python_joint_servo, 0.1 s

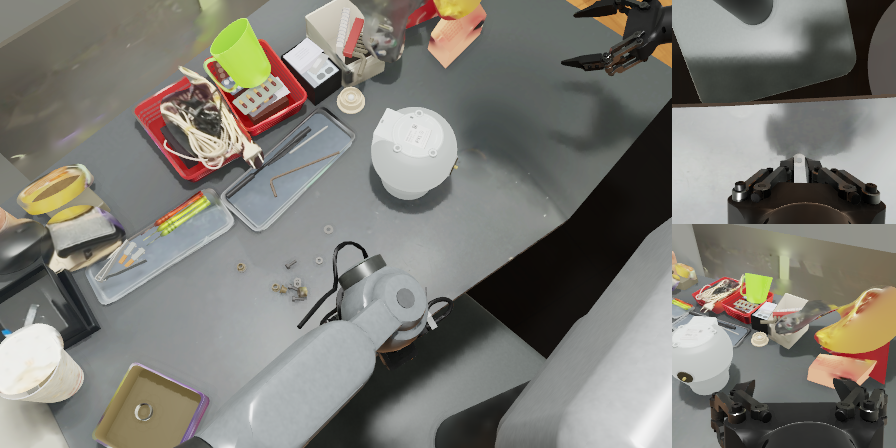R joints 84 -73 -86 117 3 -30 -78, 308 -451 220, 76 30 -58, 39 -92 3, 89. L joints -1 -56 82 -113 56 -9 66, 298 56 11, 17 -5 -98, 26 97 0, 14. Camera 169 229 973, 25 -27 -93, -74 -67 0
right.servo_j([1.469, -1.270, -1.508, 2.043, 0.059, -0.520, -1.362])
right.gripper.move(0.089)
left.servo_j([-0.016, -0.971, 1.430, -1.975, 0.978, -0.163, 1.159])
left.gripper.move(0.014)

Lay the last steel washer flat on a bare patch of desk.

left.gripper.move(0.011)
